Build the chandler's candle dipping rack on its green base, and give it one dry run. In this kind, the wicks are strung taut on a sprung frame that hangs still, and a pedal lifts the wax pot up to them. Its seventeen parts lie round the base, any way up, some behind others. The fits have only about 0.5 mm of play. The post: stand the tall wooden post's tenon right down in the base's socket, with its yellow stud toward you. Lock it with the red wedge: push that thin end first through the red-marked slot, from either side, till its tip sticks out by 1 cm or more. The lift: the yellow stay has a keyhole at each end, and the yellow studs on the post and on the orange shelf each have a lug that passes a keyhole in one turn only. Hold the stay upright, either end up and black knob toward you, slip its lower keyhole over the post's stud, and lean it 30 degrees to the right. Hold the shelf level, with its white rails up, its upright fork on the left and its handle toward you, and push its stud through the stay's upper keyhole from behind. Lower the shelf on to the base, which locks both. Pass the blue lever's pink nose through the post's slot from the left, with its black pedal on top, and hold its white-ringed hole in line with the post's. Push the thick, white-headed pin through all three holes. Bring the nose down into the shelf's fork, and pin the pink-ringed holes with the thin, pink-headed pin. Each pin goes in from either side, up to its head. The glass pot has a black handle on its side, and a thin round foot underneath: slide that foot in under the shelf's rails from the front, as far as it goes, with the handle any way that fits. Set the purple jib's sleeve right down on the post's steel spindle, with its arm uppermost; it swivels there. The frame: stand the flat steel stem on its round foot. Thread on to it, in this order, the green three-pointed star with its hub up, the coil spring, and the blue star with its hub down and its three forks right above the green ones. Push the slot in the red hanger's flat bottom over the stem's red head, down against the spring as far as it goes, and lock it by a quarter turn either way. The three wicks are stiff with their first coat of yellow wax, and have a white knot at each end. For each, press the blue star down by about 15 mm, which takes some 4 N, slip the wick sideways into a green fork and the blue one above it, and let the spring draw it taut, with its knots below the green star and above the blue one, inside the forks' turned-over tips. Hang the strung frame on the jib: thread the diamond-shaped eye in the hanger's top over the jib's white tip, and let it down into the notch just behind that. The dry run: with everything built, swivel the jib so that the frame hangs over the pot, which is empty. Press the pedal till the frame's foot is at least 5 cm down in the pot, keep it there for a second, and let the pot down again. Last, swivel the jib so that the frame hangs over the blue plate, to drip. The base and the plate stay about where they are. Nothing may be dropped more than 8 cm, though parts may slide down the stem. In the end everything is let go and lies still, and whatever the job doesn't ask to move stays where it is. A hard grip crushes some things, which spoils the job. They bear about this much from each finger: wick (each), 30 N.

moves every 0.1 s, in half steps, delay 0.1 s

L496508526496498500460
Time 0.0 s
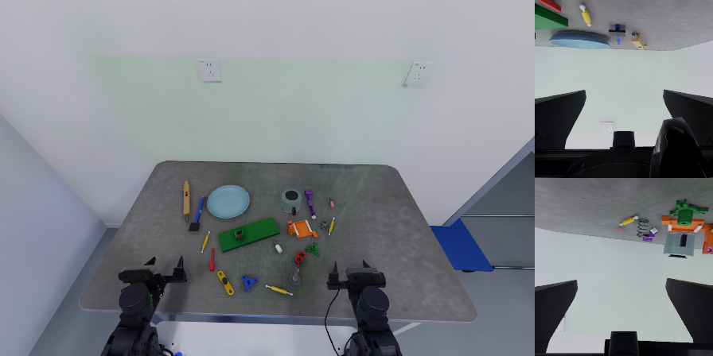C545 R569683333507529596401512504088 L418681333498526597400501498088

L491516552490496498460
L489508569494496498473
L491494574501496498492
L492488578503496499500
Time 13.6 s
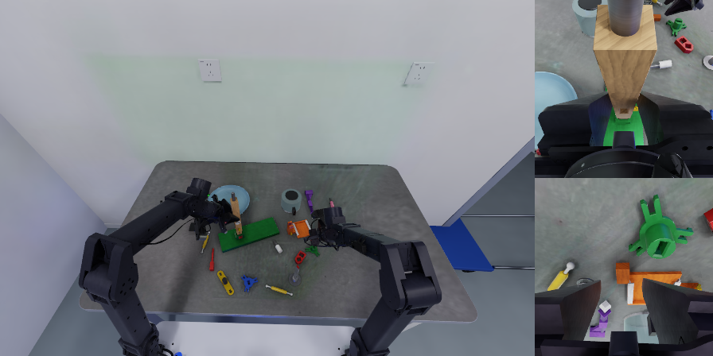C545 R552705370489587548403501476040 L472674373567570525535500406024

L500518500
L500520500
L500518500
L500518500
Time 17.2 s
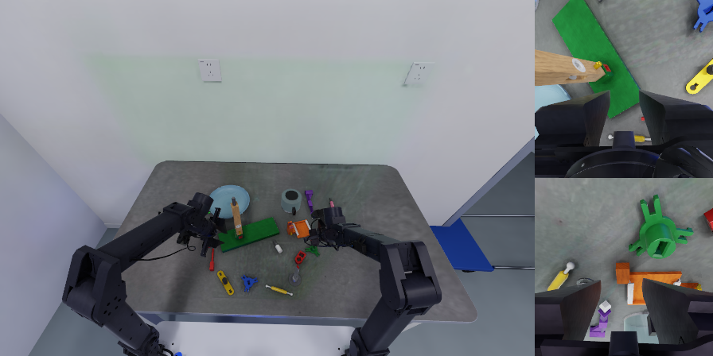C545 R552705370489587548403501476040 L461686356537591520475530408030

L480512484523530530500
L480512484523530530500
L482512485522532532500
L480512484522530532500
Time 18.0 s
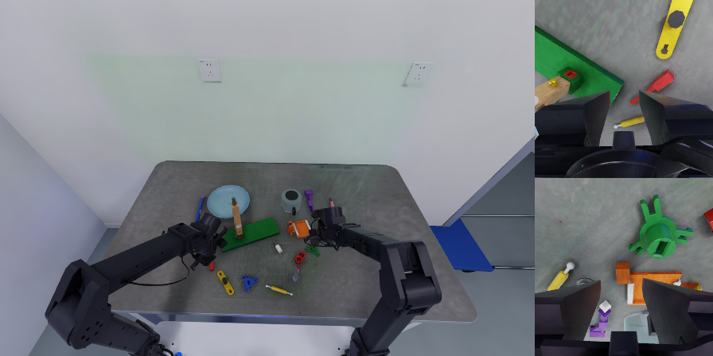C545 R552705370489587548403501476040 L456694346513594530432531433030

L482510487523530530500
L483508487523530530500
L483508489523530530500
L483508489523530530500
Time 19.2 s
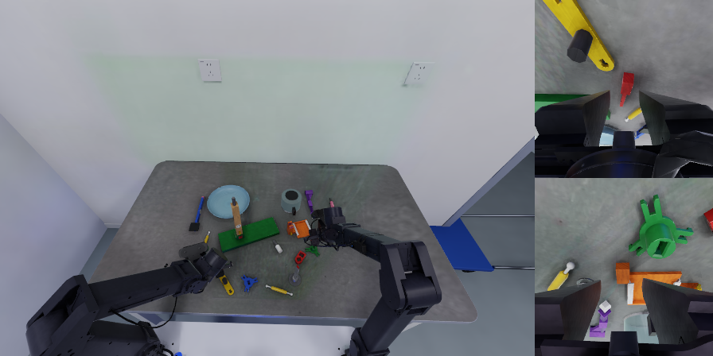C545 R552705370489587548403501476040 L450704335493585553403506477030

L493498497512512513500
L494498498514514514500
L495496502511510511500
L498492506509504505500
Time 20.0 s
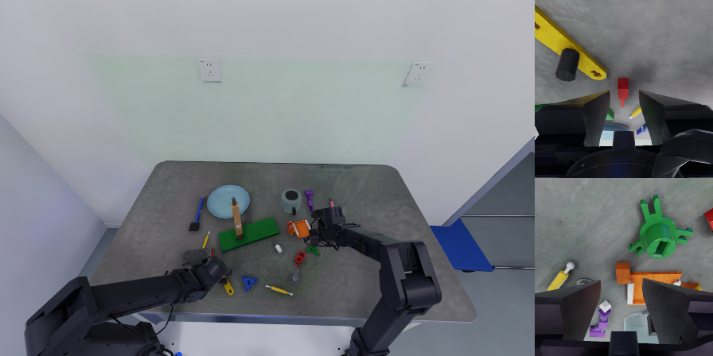C545 R552705370489587548403501476040 L449706333491581558401499486030

L498492506
L499496502
hold
hold
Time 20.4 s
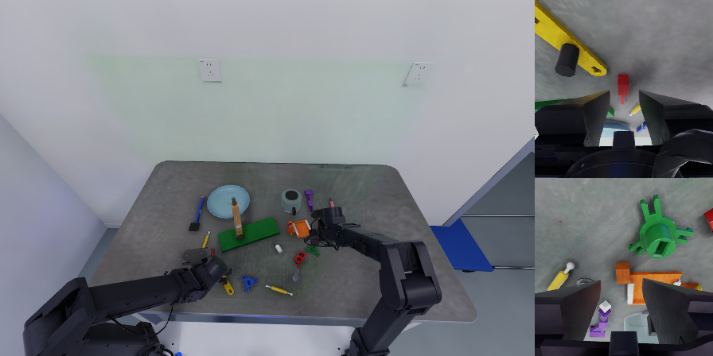C545 R552705370489587548403501476040 L449705334490580559401498486030

hold
L499510508
L497518514
L500520517
L503518514
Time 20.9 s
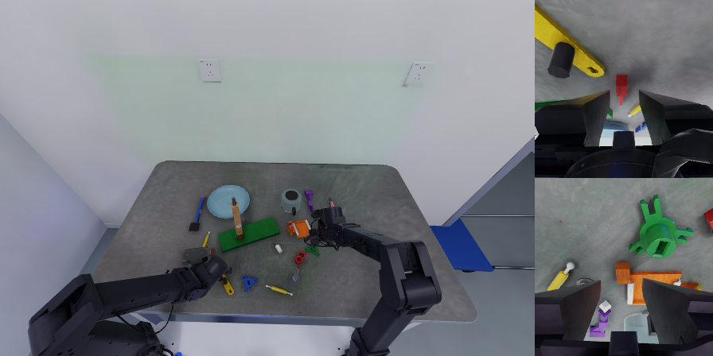C545 R552705370489587548403501476040 L448706335489580560401498485030

L505516510
L504514506
L504514506
L504516506
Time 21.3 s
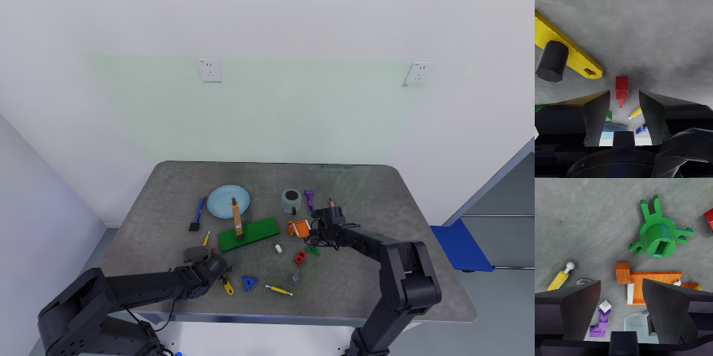C545 R552705370489587548403501476040 L448709338489579560401498485030

L504516506
L503512503499504497470
L504506500499504497470
L505504498499502497482
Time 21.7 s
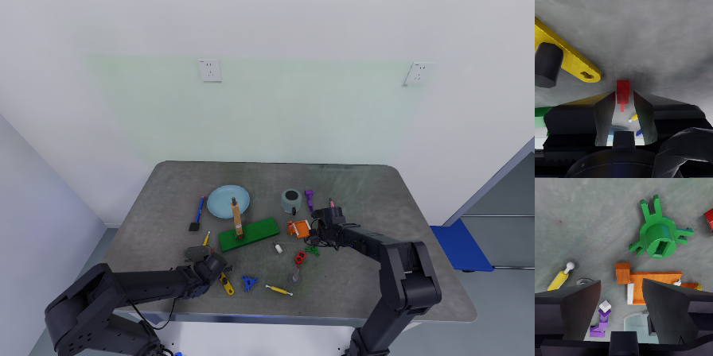C545 R552705370489587548403501476040 L448710339489579560401498486018

L505504498499502497487
L505504498499502497487
L505504498499502497487
L503504497
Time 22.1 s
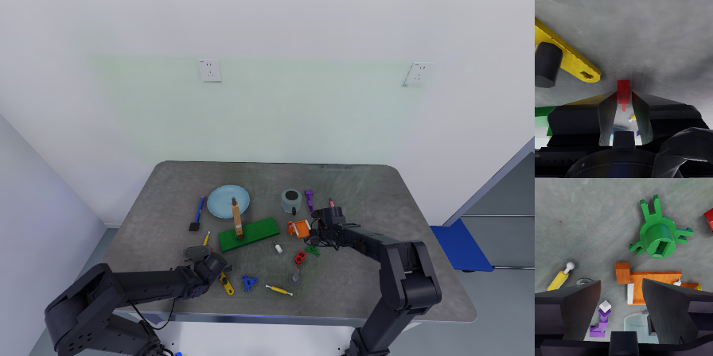C545 R552705370489587548403501476040 L448710339490579560401498486013

L503504497
L503504497
L503504497
L503502497
L503502497
L501504498
hold
L503502497
L503472497
L501442498500500500490
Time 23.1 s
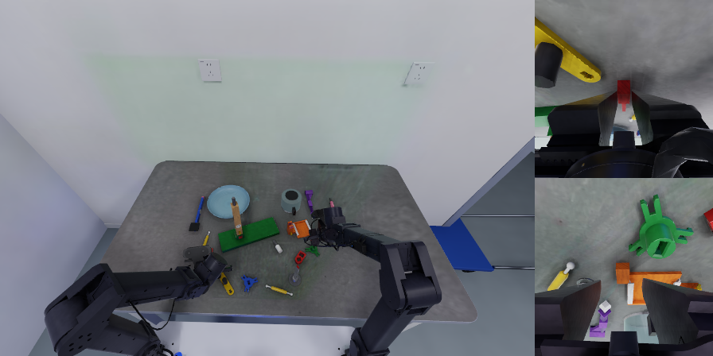C545 R552705370489587548403501476040 L448710339490579561401498486013

L503440486501492503490
L506458468499484504490
L521478472498478506490
L538482489502476505490
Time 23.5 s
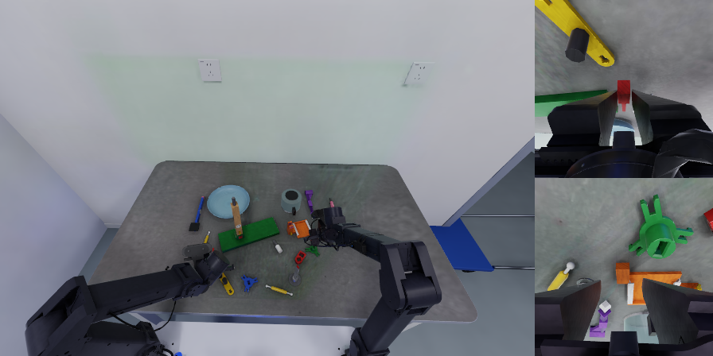C545 R552705370489587548403501476040 L452702335491581558401500485013

L550486508505478504490
L550490519507480505490
L550492527509482505490
L551494530509486505490
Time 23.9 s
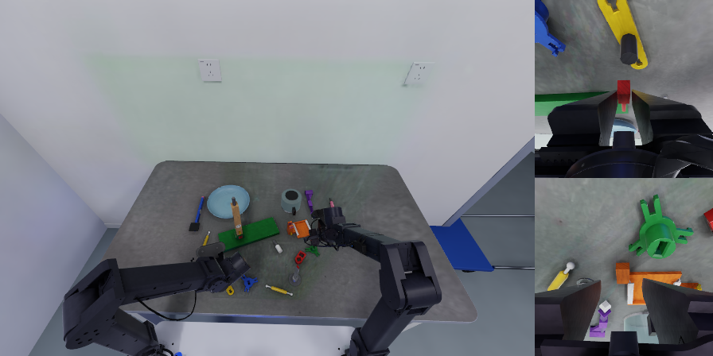C545 R552705370489587548403501476040 L463701336485582555403499474013

L549494534509488505490
L546494537509490505490
L524492526509492505490
L517492523508494507490
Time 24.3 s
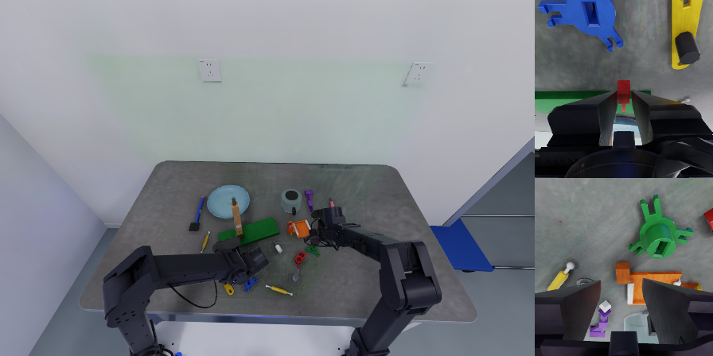C545 R552705370489587548403501476040 L474702341482581555405500469013

L517492523508494507490
L521494525508494507490
L516494521508496507490
L503492514506496507490
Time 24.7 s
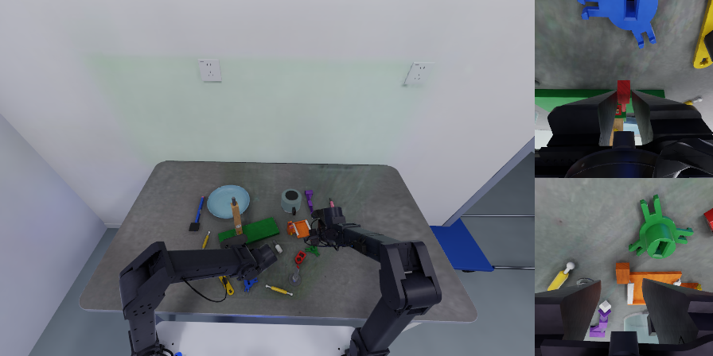C545 R552705370489587548403501476040 L479702345480581556406500467013

L497496514506496507490
L496498516506498507490
L495502518506498507490
L497500520507498505490
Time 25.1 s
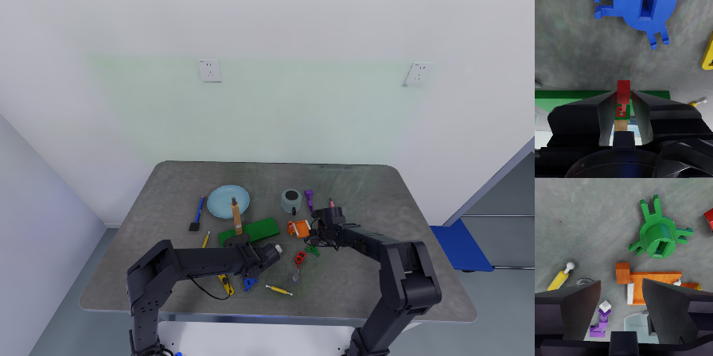C545 R552705370489587548403501476040 L481704346479580556406499466013

L499500521507498505490
L499500519507498505490
L497496514506498507490
L494494511506498507490
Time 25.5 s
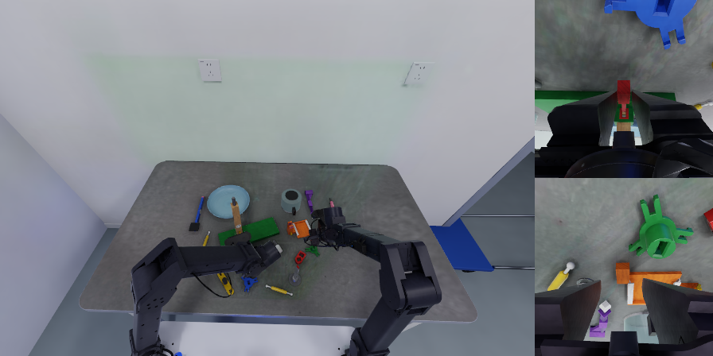C545 R552705370489587548403501476040 L482705348479580556406500465013

L493492508506498507490
L491492507506498507490
L491492507506498507490
L491492507506498507490
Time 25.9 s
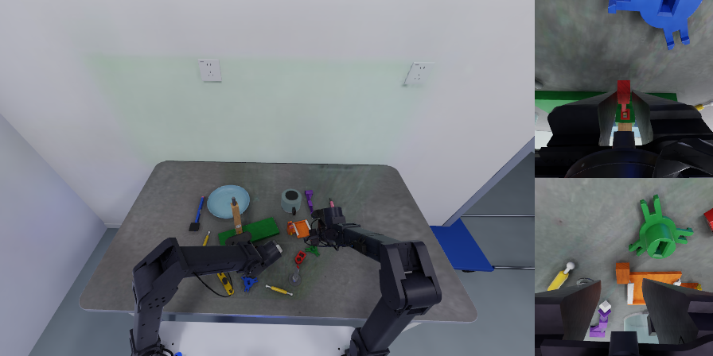C545 R552705370489587548403501476040 L482705349479580556406500465013

L494494504504500506490
L495496502
hold
hold
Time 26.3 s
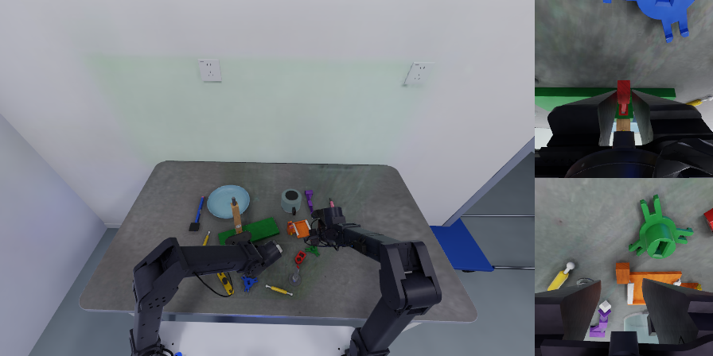C545 R552705370489587548403501476040 L481704349477578558407499464013

hold
L499500502
L497500501
L496500505
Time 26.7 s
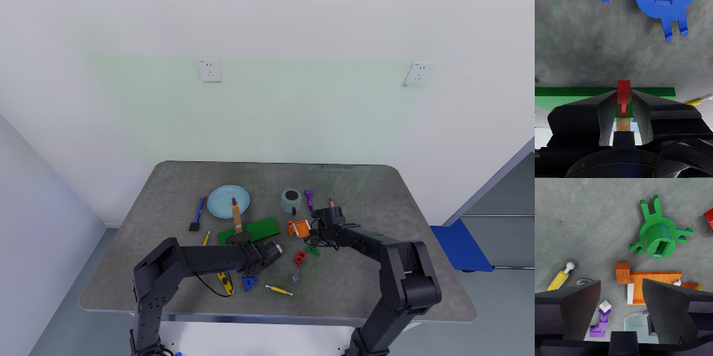C545 R552705370489587548403501476040 L481704349477578558407498465013

L496500509
L498500512
L498500510
L501500509
